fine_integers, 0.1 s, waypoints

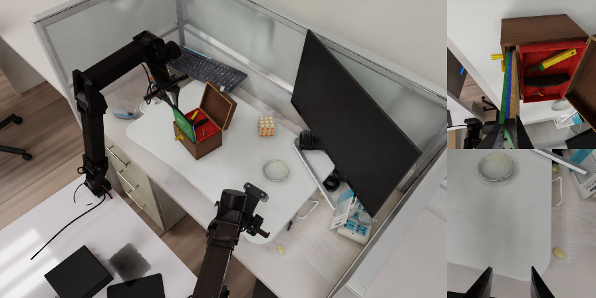R 240 -216 131, 69 10 -71, 14 -99 -1, 36. L 335 238 183, 2 -39 -92, 99 -13 8, 12. Camera -150 -491 1063, 43 43 -79, 71 -70 0
23967,-21594,13073,-28447,-1906,-11632,3610,33491,23818,18278,21235,18258,-3481,1207

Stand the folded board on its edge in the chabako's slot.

23965,-21555,13014,-28507,-1856,-11653,3580,34161,23856,16198,21083,18216,-3491,0
